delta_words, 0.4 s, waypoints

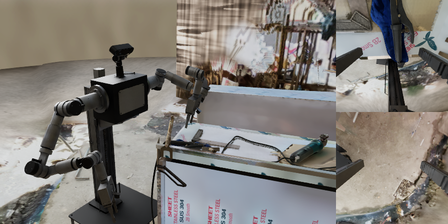R -257 964 1180, 27 95 -19, 6 -21 -98, 92. L 125 673 1645, -20 98 1, -36 -7 -93, 92. Base. Camera 819, 0 34 94, 100 0 0

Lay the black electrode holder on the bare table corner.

R up 1 tipaway 0 L left 39 down 41 near 13 tipaway 5 ccw 6 tipleft 5
